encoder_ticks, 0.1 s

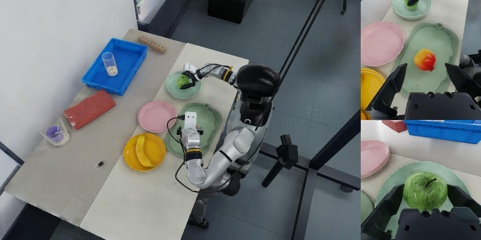R joints -28 -42 1 23 19 30 36, 388 -244 40, 75 32 -57, 38 -92 -2, 81. L joints -41 67 -38 -39 -65 52 -15, 222 40 101, 21 -66 -72, -95 -32 1, 80. Camera 11 642 1147, 22 -50 -84, -92 -40 0
1735,1573,2055,2314,2260,2394,2462,81,1583,2809,1615,1610,1305,2644,1879,80

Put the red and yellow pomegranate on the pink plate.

1745,1562,2046,2287,2269,2410,2468,82,1585,2786,1599,1621,1327,2641,1881,81
